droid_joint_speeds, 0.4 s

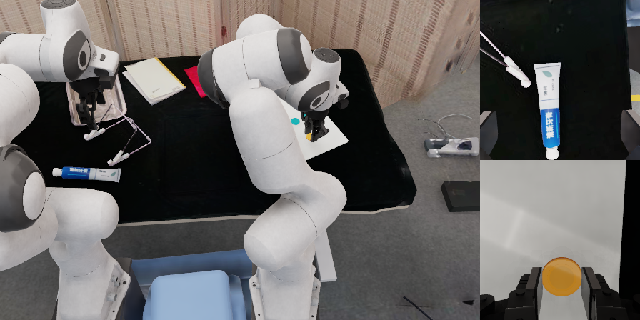R joints -134 -29 128 -136 47 148 -28, 487 -348 57, 3 0 -100, -88 -48 -3, 27. L joints -1 -41 0 -155 0 113 45, 325 245 301, -2 -1 -100, -100 2 2, 85. Camera -498 -147 1190, 61 2 -79, 3 -100 0

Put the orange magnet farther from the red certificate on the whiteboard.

[-0.08, -0.08, 0.08, 0.06, 0.06, 0.00, -0.05, 1.00, 0.00, 0.00, 0.00, 0.00, 0.00, 0.00, 0.00, 0.00]
